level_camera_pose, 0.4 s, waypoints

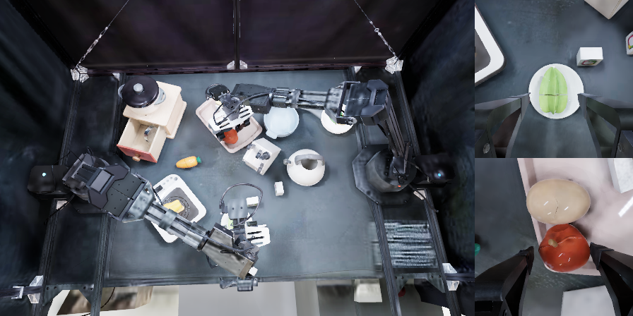R -34 935 422, -16 98 -8, 83 18 53, 61. L -5 881 112, -9 86 50, 99 2 15, 53. Camera 974, 0 94 34, 100 0 0
R492734356484598492583518553061 L499720278491586550599502515053

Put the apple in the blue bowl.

R493737355486599491584517552011 L499720278491586550599502514055
